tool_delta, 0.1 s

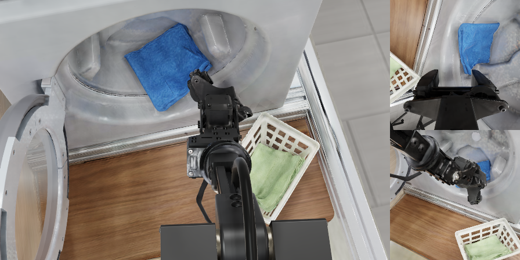R 23 655 318, -2 71 70, -52 -61 60, 50. Camera 811, 0 92 38, 100 0 0

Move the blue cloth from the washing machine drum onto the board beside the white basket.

R532511521485502515500
